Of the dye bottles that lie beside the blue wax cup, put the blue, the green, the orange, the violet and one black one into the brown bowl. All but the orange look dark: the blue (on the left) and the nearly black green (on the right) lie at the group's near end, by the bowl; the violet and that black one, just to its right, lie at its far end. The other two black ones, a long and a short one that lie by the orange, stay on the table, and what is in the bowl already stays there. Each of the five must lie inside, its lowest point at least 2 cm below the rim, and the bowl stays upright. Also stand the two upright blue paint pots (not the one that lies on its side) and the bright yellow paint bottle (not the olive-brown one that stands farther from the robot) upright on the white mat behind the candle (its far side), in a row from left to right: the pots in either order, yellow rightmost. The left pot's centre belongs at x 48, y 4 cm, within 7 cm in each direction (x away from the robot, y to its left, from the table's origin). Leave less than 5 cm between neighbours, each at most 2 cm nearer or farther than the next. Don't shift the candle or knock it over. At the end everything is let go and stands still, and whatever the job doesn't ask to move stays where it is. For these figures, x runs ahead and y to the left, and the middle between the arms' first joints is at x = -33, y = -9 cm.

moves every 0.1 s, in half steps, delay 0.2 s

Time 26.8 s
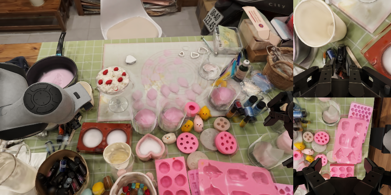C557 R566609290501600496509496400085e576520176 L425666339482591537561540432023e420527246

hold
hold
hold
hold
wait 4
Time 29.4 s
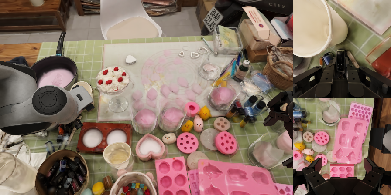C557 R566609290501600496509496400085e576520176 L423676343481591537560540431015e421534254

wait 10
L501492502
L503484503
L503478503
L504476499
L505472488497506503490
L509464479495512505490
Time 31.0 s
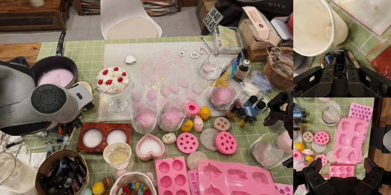C557 R566609290501600496509496400085e576520176 L424673343481591537560540431015e420532251

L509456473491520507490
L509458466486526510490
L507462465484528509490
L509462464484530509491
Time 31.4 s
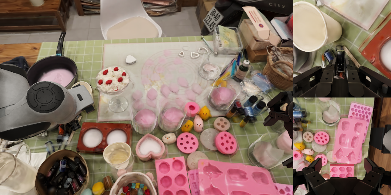C557 R566609290501600496509496400085e576520176 L426666337481592533547538420009e420526244

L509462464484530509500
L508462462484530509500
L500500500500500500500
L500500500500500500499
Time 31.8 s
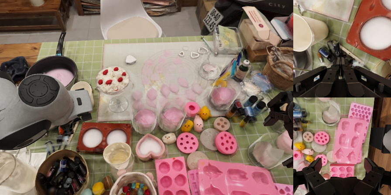C557 R566609290501600496509496400085e576520176 L428658329481595526525530408001e419522236

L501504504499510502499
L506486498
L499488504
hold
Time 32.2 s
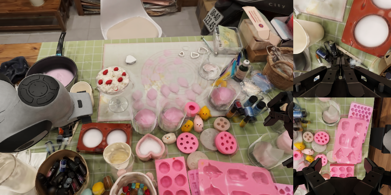C557 R566609290501600496509496400085e576520176 L428658328481595527525531408001e419521235

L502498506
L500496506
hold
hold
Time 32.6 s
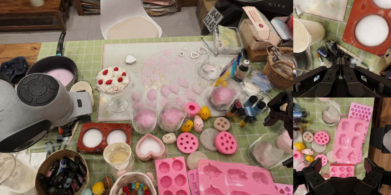C557 R566609290501600496509496400085e576520176 L428658329481595527525531408001e420521234

hold
hold
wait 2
L499504504499498498525
L498510509500496494525
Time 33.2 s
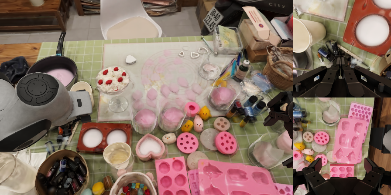C557 R566609290501600496509496400085e576520176 L428658329481595527525531408001e419521234

L495516520505492488521
L494518522506488486512
L495516518506490490500
L497512513504492491500
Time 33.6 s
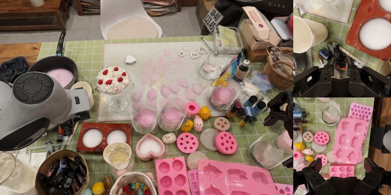C557 R566609290501600496509496400085e576520176 L427661332487595528533531411026e418522237

L497508511504492491500
L493510510504492491500
L493510510504494493500
L498508507503496495500
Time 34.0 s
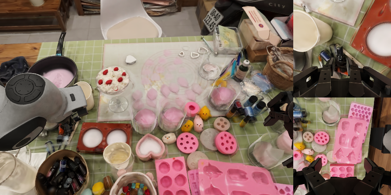C557 R566609290501600496509496400085e576520176 L426663335491595530540531414026e416524241

L495506504501496496500
L492506502502494493500
L494504502
hold
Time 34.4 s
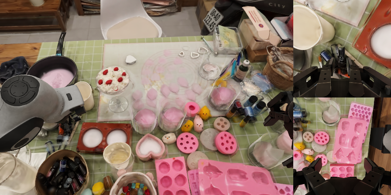C557 R566609290501600496509496400085e576520176 L425665336494595531545530416026e415526242

hold
hold
hold
hold
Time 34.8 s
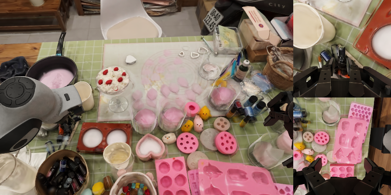C557 R566609290501600496509496400085e576520176 L425665336495595531545530416026e414526243

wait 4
L501506502
L501512504498500501500
L502526508496498501500
L501534512494498502500
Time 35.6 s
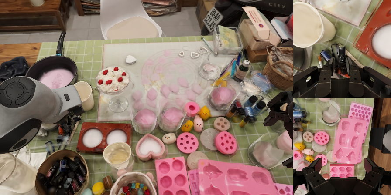C557 R566609290501600496509496400085e576520176 L424666335495595531545530416026e414527244

L501526512
L501518510
L498516507
L502520506
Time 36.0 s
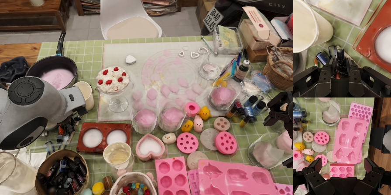C557 R566609290501600496509496400085e576520176 L424671337493596528546528416026e415530248

L500520508
L500514508
L500514508
L502514506
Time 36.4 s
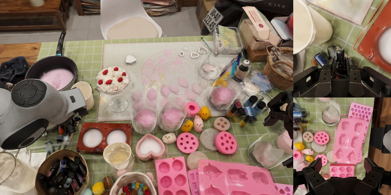C557 R566609290501600496509496400085e576520176 L424674338494596528546528416026e415531250

L500510506
L499508504
L501504504500500500474
L503504503499500498474
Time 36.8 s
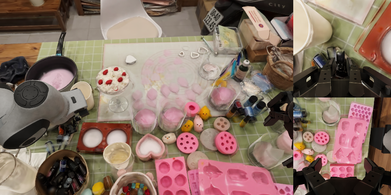C557 R566609290501600496509496400085e576520176 L424676338493596528546528416026e415533252

L501502504499500498478
L501504502500500500483
L501504502500500500483
L502502501500500500483
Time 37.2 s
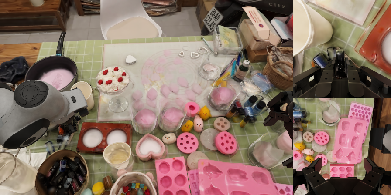C557 R566609290501600496509496400085e576520176 L424676339494596528546528416017e415533252

hold
hold
hold
hold
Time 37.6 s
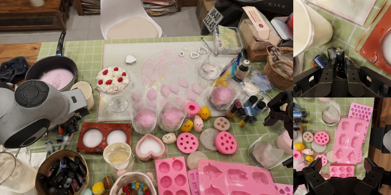C557 R566609290501600496509496400085e576520176 L425676339494596528546528416017e415533252

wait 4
L504494501
L507486502
L508478500
L503472497
L498462486499506502490
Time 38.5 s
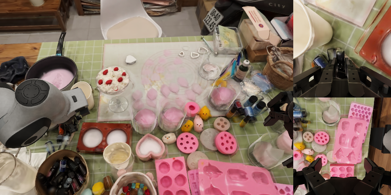C557 R566609290501600496509496400085e576520176 L426675339494596528546527416017e415532251

L498454480495514505490
L497444468492522508490
L496442462491528511490
L495444454489530511490
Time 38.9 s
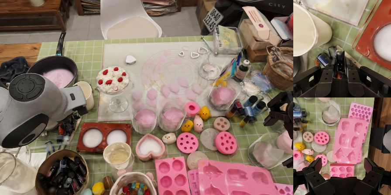C557 R566609290501600496509496400085e576520176 L425667336493596525536526410017e414527244

L493446454489532511490
L497452453489534511490
L497460451489534511490
L499472444486534510490
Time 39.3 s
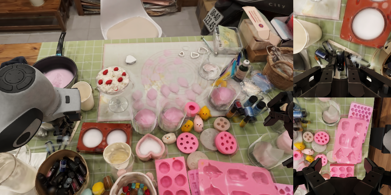C557 R566609290501600496509496400085e576520176 L424657326490598519510520403017e416520231

L500480442486532510490
L500486440488532510490
L500488440488534510490
L497492438488534508490
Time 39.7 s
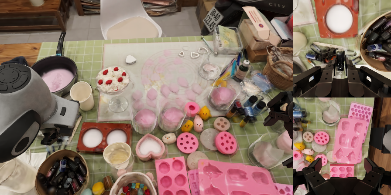C557 R566609290501600496509496400085e576520176 L424653315487598512483510402017e422516221

L498496440487532506490
L494510441487532506490
L492520440487534506490
L490526443487532506490
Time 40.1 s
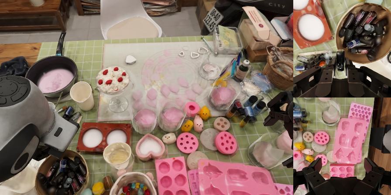C557 R566609290501600496509496400085e576520176 L424654302485599505458498409017e426514214

L489524447489530505490
L491512469495518504490
L492512477497514503490
L492516477495518504490
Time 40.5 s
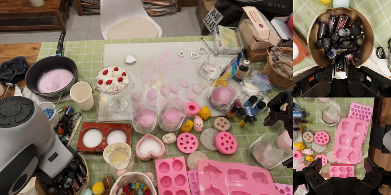C557 R566609290501600496509496400085e576520176 L423660291483599499441489420017e426514213

L494520472494514502490
L496512485498508501490
L494510493499506502490
L496512495
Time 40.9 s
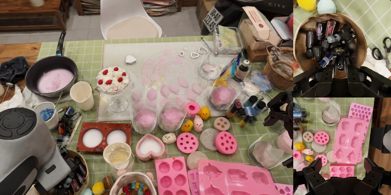C557 R566609290501600496509496400085e576520176 L422663286482598497433485427017e426514214

L496514495500502500490
L498510499500504500490
L497508497
L498512499
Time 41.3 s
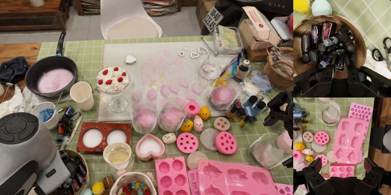C557 R566609290501600496509496400085e576520176 L421666285481598496431484430017e424515217

L499512502
L497508503
L499500502501500502514
L497496503501502502511
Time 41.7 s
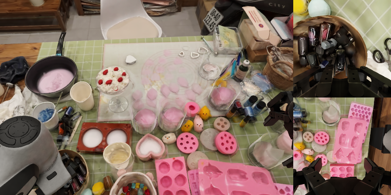C557 R566609290501600496509496400085e576520176 L421669285482598496430484430017e422515219

L499496502502500501511
L498496501
L498496501
L498496499
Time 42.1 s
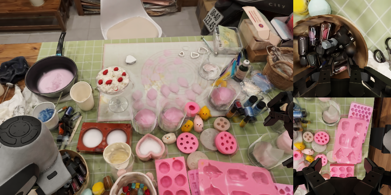C557 R566609290501600496509496400085e576520176 L421669285481598496430484430028e422515220

hold
hold
hold
hold
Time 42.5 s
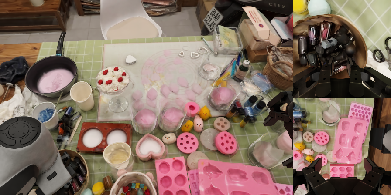C557 R566609290501600496509496400085e576520176 L421668285481598497431484430028e423515218

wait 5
L501492502
L502482501
L505466509499506502500
L509458516499510504500
L512462536500518508500
L513470546501526510500
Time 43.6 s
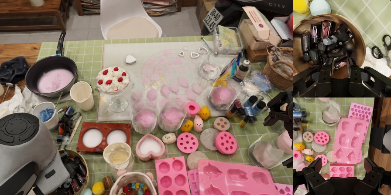C557 R566609290501600496509496400085e576520176 L422662287479598498428483432028e425514214

L514480556501528510500
L515484560501530512500
L513490563500530515500
L509490564500528515500
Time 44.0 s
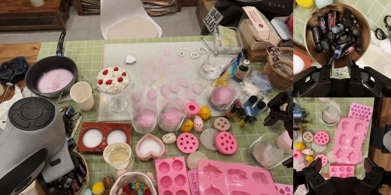C557 R566609290501600496509496400085e576520176 L425656298472596505417478449028e426514215

L506496565498528515500
L504500565498528515500
L504504567496528516500
L503502570496528516500
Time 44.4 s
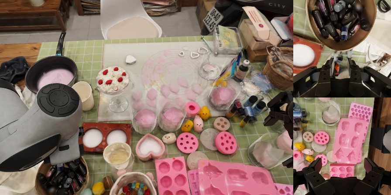C557 R566609290501600496509496400085e576520176 L426655311463592512411468469028e423517223

L500506566497528518500
L499512565497526518500
L498524561497526518500
L494528562495526518500
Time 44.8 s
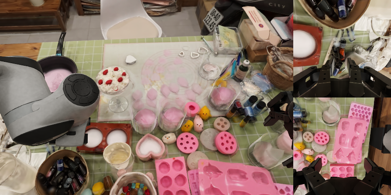C557 R566609290501600496509496400085e576520176 L427656325455587519411456489028e420521235

L492532554495524518500
L492530546496520516500
L496524537497516511500
L495520528496512509500
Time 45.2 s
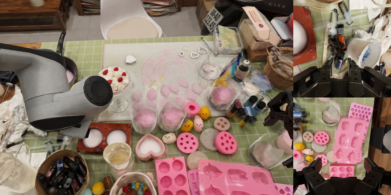C557 R566609290501600496509496400085e576520176 L425662336448582525417445506028e418527245

L497514526496510509500
L497514519496508507500
L498512515497506505500
L496510516499506504500
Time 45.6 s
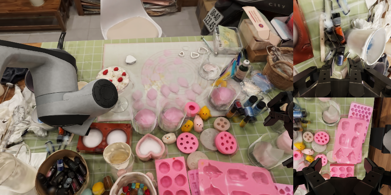C557 R566609290501600496509496400085e576520176 L425665341445579528421440514028e418531251

L497508513499504504500
L501510510497504505500
L499510513497504505500
L497510513499504504500
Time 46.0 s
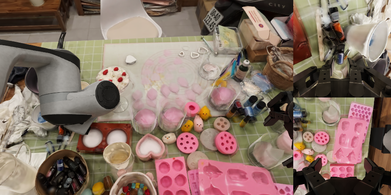C557 R566609290501600496509496400085e576520176 L424666343444577529424438518028e419533253

L498506507
hold
hold
hold
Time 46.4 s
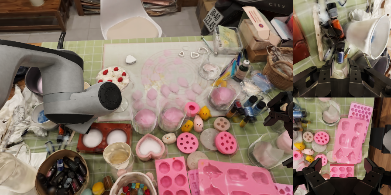C557 R566609290501600496509496400085e576520176 L424667344443576530426436520028e419535255

hold
L495508504
L491514505
L486524508
L484524511
L487522512
L492514508
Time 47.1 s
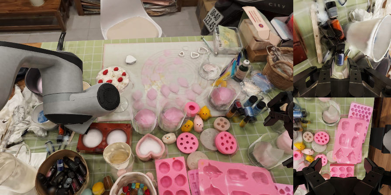C557 R566609290501600496509496400085e576520176 L421671345442576530426436519028e418536256

L495512505
L493512504
L491514507
L491514507
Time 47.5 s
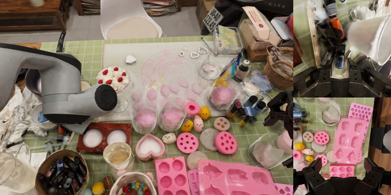C557 R566609290501600496509496400085e576520176 L420673346442576530426436519028e417538258

L495510505
L497508505
L497508503
L497506503498500499472
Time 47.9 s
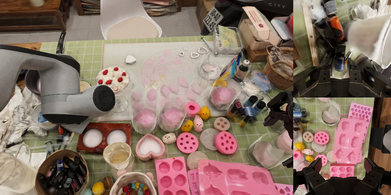C557 R566609290501600496509496400085e576520176 L418675347442576530426436519028e417540259

L499504502498500499472
L501502502499500498476
L501504498500500500480
L501506498500500500481
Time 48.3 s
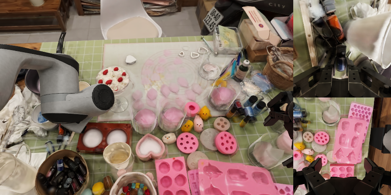C557 R566609290501600496509496400085e576520176 L418675348442576530426436520019e416540260

L501506498499500498481
L501504498499500498481
L501504498
L501504498
L501504498
L501504498
L501504498
L501504498
L501504498
L501504498
L501504498
L501504498
L501504498
L501504498
L501504498
L501504498
L501504498
L501504498
L501504498
L504502491499494496490
L506500484500488494490
L507498479500486494490
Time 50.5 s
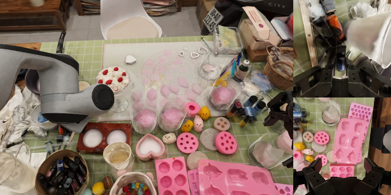C557 R566609290501600496509496400085e576520176 L418675348443577529425437518018e416540259

L504496478500486494490
L504490486499490496490
L505482495
L513466494504494499490
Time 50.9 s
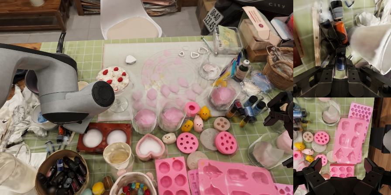C557 R566609290501600496509496400085e576520176 L419674344444579524421440511017e417538258

L520454488507490496490
L528448475510482491490
L530452467513474486490
L533454462515472486490
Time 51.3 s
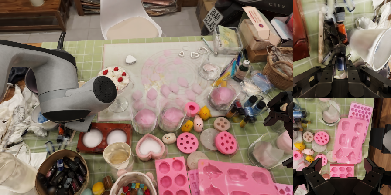C557 R566609290501600496509496400085e576520176 L423667342445580523418443501017e418534253

L532454460515470486490
L534456459515470486490
L533456462515470486490
L522464459513470486490
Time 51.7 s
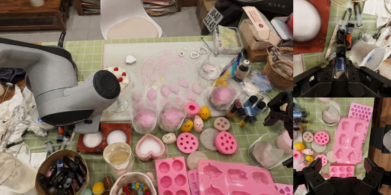C557 R566609290501600496509496400085e576520176 L431658334450584520414455476017e421526244

L513472457513468486490
L500482456513468486490
L496488455513470486490
L492490457513468488490
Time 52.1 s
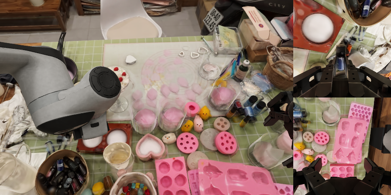C557 R566609290501600496509496400085e576520176 L434653325454587517419467451017e423521234

L492490457511468489490
L494490456511468489490
L492490457511468487490
L490490457511468487490
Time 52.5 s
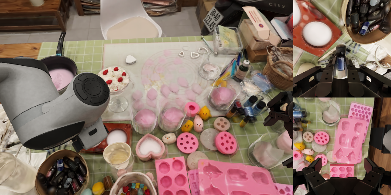C557 R566609290501600496509496400085e576520176 L433652315459590514432480430016e425517226

L490492457509466489490
L489498460509466489490
L489504461509468489490
L483510463509468489490
